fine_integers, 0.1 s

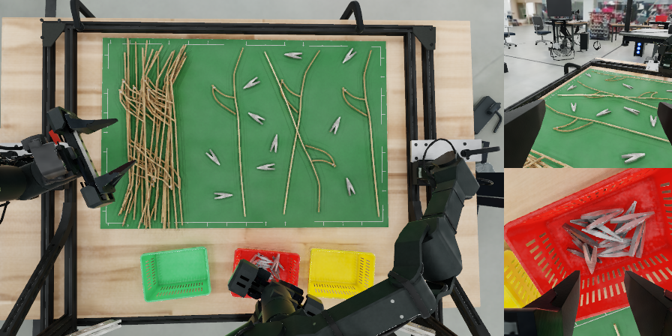R -234 -61 93, 3 -3 -100, 48 88 -1, 31. L 62 229 194, 41 -91 -8, -91 -41 0, 80. Camera 0 0 703, 2 -3 -100, -1 -100 3
-23398,-6097,9290,7681,30077,-353,3115,6175,22949,19370,15810,-10254,14655,7980

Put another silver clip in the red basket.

-22886,-5800,9214,7843,30036,-356,3222,6174,22948,19367,15806,-10271,14664,7980
